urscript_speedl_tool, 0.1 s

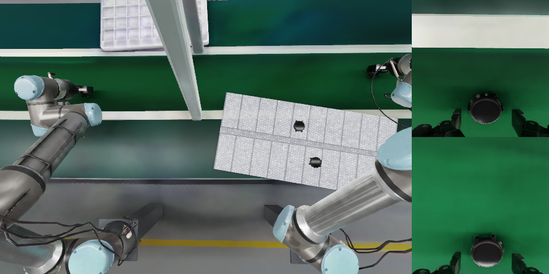R 697 968 406, 0 96 29, -100 0 0, 69. L -564 969 331, 0 96 30, -100 0 1, 70. Camera 993, -3 99 13, 100 3 0

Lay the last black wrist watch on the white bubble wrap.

speedl(in_tool([0.000, 0.000, 0.000, 0.00, 0.00, 0.00]), a=5) # right
rq_move(52) # right
speedl(in_tool([0.000, 0.000, 0.000, 0.00, 0.00, 0.00]), a=5) # left
rq_move(51) # left
